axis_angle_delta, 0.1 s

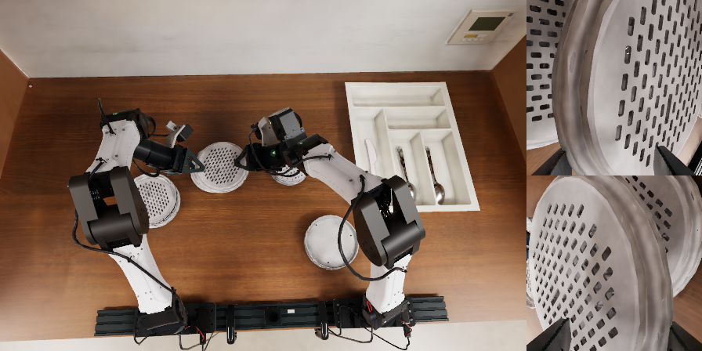R 385 70 109, 10 73 -67, 19 -68 -71, 47. L 376 200 104, -7 -74 -67, -26 -64 73, 42. Camera 35 45 931, 36 -3 -93, -3 -100 2

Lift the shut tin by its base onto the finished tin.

right position: 0.9 4.0 1.2; rotation: 0.96 -0.01 0.29 3.7; gripper: 4.6
left position: 2.4 0.3 0.0; rotation: -0.88 -0.19 -0.43 6.3; gripper: 4.2
